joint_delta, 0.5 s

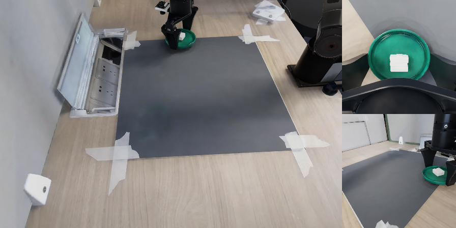R joints -30 114 -74 0 55 0, 317 -182 22, -2 1 -100, 50 87 0, 91. Camera 377 412 430, -2 -60 -80, -100 7 -2

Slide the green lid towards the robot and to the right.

R465486545501459498489
